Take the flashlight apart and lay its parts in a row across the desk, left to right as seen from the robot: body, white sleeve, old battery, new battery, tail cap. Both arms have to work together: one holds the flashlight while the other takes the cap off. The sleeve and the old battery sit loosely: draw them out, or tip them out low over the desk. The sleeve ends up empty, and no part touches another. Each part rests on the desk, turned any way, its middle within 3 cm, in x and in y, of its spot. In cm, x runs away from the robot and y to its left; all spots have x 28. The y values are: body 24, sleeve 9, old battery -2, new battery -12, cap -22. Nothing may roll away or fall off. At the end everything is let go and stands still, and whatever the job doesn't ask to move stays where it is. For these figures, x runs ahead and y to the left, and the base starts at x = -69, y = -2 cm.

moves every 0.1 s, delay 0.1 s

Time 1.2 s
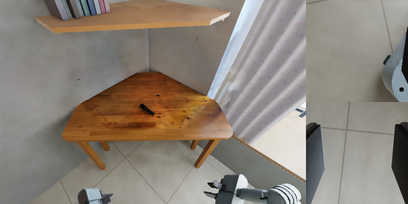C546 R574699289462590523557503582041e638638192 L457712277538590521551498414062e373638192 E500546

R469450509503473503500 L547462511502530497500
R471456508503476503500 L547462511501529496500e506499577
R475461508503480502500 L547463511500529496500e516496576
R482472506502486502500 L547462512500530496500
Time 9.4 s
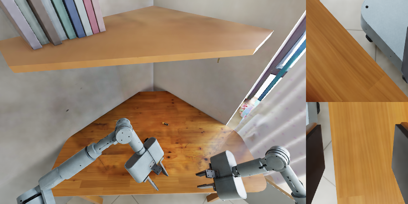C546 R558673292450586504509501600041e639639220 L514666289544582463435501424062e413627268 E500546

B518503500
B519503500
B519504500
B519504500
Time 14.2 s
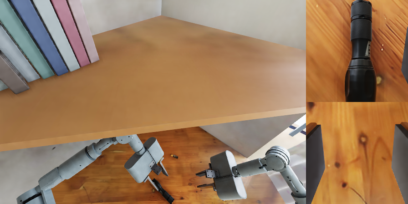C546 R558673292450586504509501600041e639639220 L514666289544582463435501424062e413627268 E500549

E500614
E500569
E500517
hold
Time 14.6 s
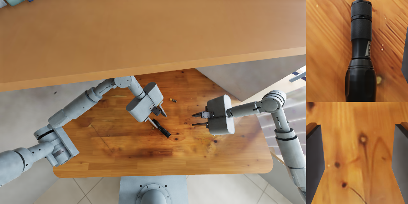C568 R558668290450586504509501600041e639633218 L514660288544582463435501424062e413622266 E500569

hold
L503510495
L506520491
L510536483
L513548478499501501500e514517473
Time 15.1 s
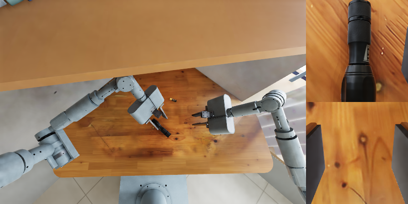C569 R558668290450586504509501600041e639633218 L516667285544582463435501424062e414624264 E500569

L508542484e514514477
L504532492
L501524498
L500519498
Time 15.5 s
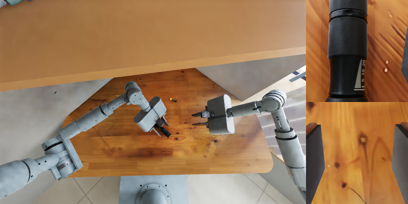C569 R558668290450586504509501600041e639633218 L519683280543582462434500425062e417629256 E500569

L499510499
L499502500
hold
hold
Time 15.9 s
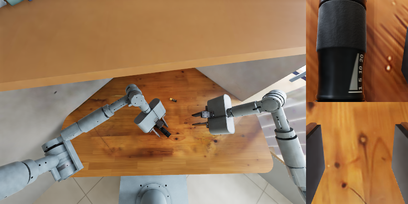C569 R558668290450586504509501600041e639633218 L518687280543582462434499425062e417629255 E500569

L500500500500501500460
L500500500500501500460
L500500500500500500460
L500500500500500500474
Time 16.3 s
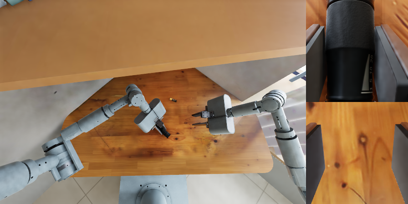C569 R558668290450586504509501600041e639633218 L518687280543582462434500425026e417629255 E500569

L500500500500500500475
L500500500500500500475
L500500500500500500475
R495502507499502498500 L500491500
R491505515499504496500 L500482500
R481508529498506493500 L498483504500492499490
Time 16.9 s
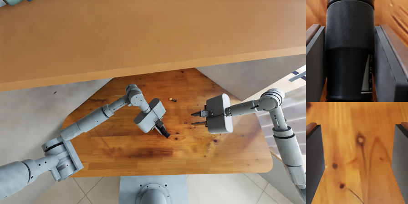C569 R556669292452588504511501599041e636634222 L518685280542582462434499425026e416630255 E500569

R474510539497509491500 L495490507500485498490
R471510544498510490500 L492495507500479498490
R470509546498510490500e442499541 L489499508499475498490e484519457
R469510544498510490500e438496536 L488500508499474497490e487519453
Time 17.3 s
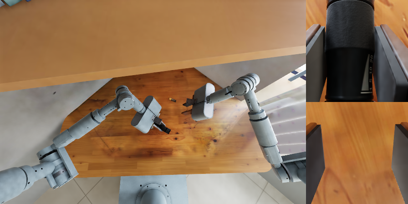C569 R547674308466594506525502597041e620634238 L517680283553581474455501410026e411633247 E500569

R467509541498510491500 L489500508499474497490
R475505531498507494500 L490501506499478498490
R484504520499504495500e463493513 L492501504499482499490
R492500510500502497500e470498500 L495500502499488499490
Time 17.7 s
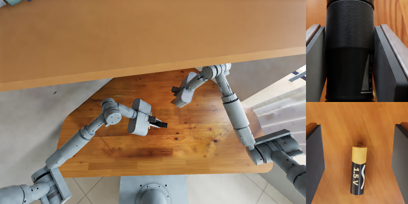C569 R536678324479597508538501593041e601631251 L512680288562579494490501400026e407639230 E500569

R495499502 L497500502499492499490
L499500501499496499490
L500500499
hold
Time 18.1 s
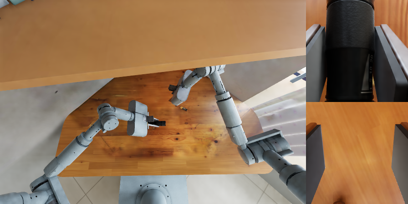C569 R533678325480598507538501592041e594631251 L511680288563578500501499400026e407641223 E500569

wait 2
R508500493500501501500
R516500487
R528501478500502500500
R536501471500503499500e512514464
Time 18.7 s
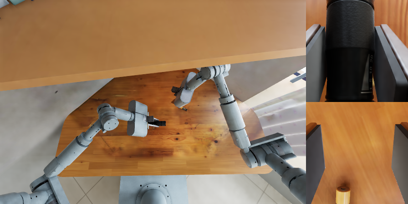C569 R538678321480598508539501592041e597633247 L511680288563578500501499400026e407641223 E500569

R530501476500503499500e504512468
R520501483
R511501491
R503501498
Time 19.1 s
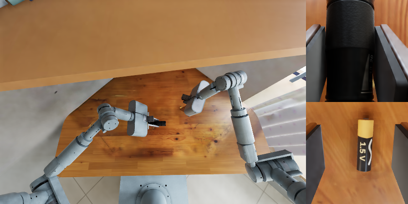C569 R549678312481598507542501591041e601637236 L511680288563578500501499400026e407641223 E500569

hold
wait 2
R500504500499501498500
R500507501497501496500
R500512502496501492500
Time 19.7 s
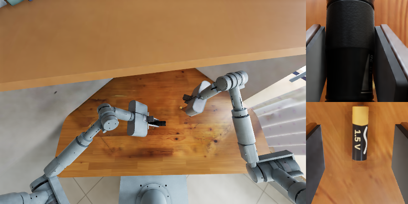C569 R551680312483598507543501590041e601637236 L511680288563578500501499400026e407641223 E500569

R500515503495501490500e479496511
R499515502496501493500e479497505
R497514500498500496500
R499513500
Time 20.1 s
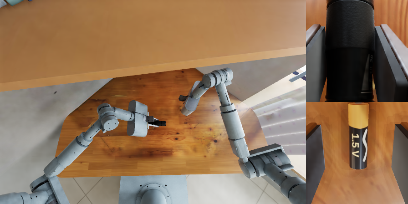C569 R551686313495600501545502590041e595636240 L511680288563578500501499400026e407641223 E500569

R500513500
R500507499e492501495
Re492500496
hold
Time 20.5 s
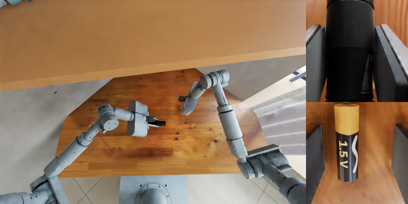C569 R551689314496600501544501590041e593636239 L511680288563578500501499400026e407641223 E500569

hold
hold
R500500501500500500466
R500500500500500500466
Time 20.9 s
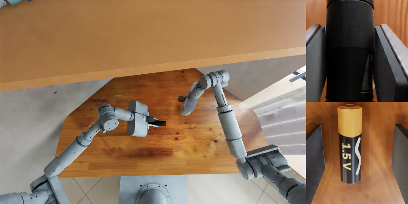C569 R551689314496600501544501590032e593636239 L511680288563578500501499400026e407641223 E500569

R500500500500501500483
R500500500500500500495
hold
hold
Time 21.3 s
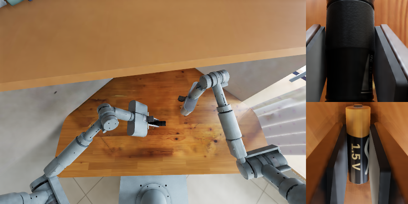C569 R551689314496600501544501590012e593636239 L511680288563578500501499400026e407641223 E500569

R500491500
R500482500
R500473494500497500490
R499468488500493500490e492499499
R499485473500485500490e498505483
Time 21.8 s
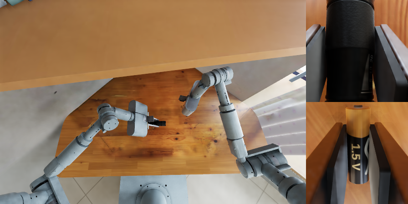C569 R551681311497600500541502591012e593636239 L511680288563578500501499400026e407641223 E500569

R498503458500479500490
R499508456500478500490
R501509459500480500490
R500511470500485500490
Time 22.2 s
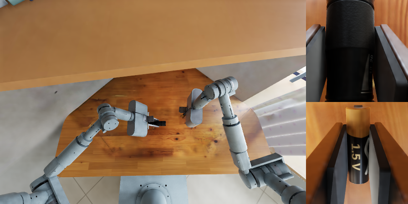C569 R550680296495600500512501599012e595639230 L511680288563578500501499400026e407641223 E500569

R500514480500490499490
R501517490500496499490
R501518498e499502488
R501513499e497501492
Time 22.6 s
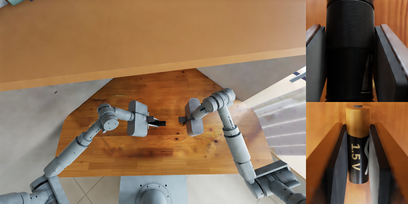C569 R550686288496600500500500600012e600640224 L511680288563578500501499400026e407641223 E500569

R500507498
R501503499500499500529
R500500500500499500529
R500500500500500500517
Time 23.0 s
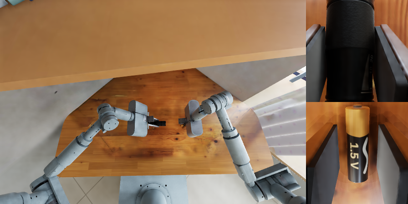C569 R550689288497600499500501600031e600641221 L511680288563578500501499400026e407641223 E500569

hold
R500490500
R500480500
R490470500500500505510
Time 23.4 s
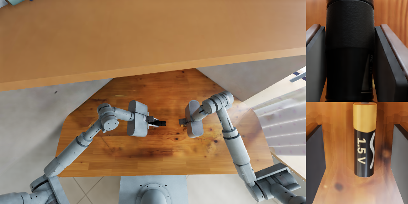C569 R551687287497600498499502600040e599641222 L511680288563578500501499400026e407641223 E500569

R481463500500500510510
R465472501500500518500
R452484501500500524500
R457489498500501523500
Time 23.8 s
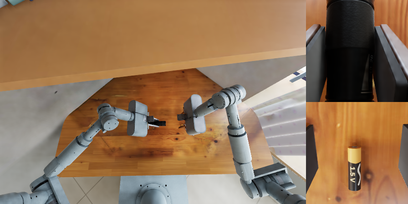C569 R539674288476597499499500600050e595640223 L511680288563578500501499400026e407641223 E500569

R462491497500500520500
R473494497499500514500
R483496498499500508500
R492498500500500504500
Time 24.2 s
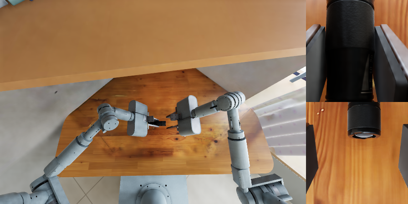C569 R525670287452588499499501600050e590640216 L511680288563578500501499400026e407641223 E500569

hold
hold
hold
R497507501
R494513502
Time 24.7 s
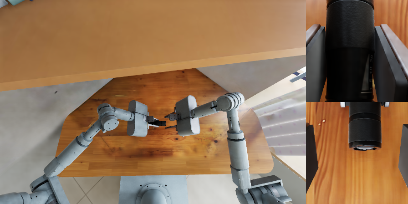C569 R523670287450587499499501600050e590640215 L511680288563578500501499400026e407641223 E500569

R493516502
R493518503
R495516501
R496513499
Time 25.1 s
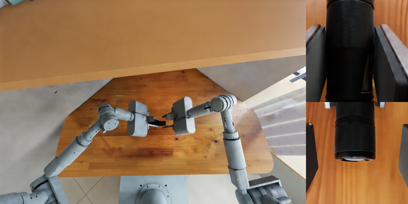C569 R520677289450586499499501600050e589640214 L511680288563578500501499400026e407641223 E500569

R498507499
hold
R500500500500500500460
R500500500500500500460
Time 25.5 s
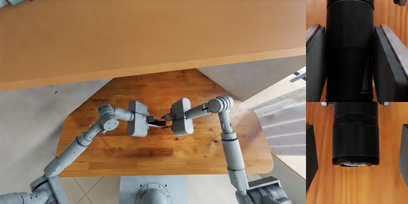C569 R520679289450586499499501600041e589641213 L511680288563578500501499400026e407641223 E500569

R500500500500500500467
R501500501500500500473
R500500500500500500474
R500500500500500500474
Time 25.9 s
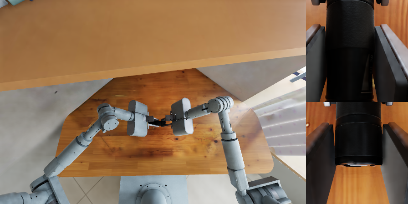C569 R520679289450586499499501600027e589641213 L511680289563578500501499400026e407641223 E500569

R507499500
R513499500
R516500500
R517500500
R518501500
R521501501 L498501501
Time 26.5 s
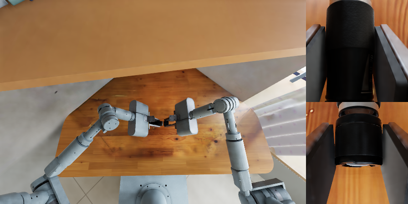C569 R525679288449586499499501600027e593641212 L512680288564577500501499400026e408641224 E500569

R532502500 L503504501500500504490
R544502500 L506507500500500507490
R554503501 L509507501501500511490
R558503501 L510507501500500515490
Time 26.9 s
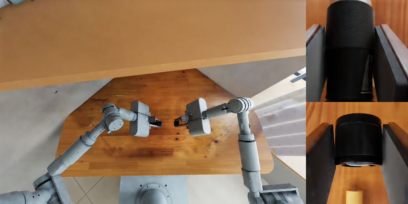C569 R541680288449586498499501600027e602641210 L512683288556583500501499400026e411640226 E500569

R560504500 L508502501500500516490
R560504500 L505497501500500516490
R553504500e537494493 L504495502501500516490
R546505500e533494494 L505495501501501516490
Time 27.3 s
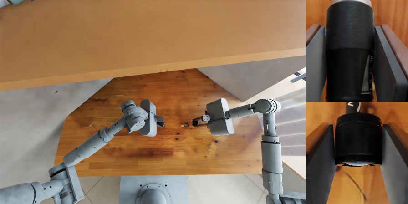C569 R565681289449586499499501600027e616640208 L514683288534594500502499400026e423637235 E500569

R528512500 L502495500500501512490
R510519500 L498495501500500508490
R502514499 L492492501500500504490
R500507498 L486492501
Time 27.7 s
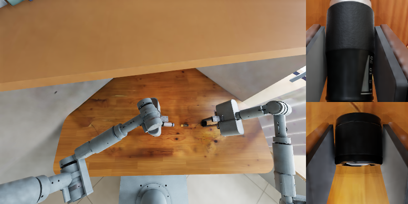C569 R576686289450587499500501600027e624638206 L514681288518598500501500400026e431634241 E500569

R500503499500500500524 L485493501
R500501500500500500524 L484493501
R500500500500500500516 L484493501
L484493500
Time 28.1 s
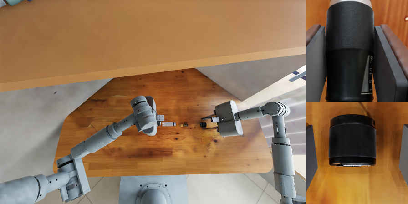C569 R576687289450586499500501600050e624638205 L508677289518598500501500400026e429634241 E500569

R500491500 L485493500
R500482500 L486494500
R504473513500500497500 L492497500
R508467526501500494500 L498499500
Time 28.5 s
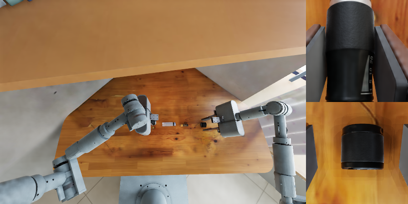C569 R576683288450587497499502600050e624638208 L502675289518598500501500400026e425635241 E500569

R511471536501500491500
R514476542501500490500
R510481535501500492500
R507486524501500495500
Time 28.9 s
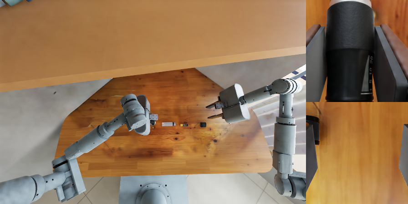C569 R580671303461592499499501600050e624637225 L501675289518598500501500400026e424635241 E500569

R503493512
R501498503
hold
hold
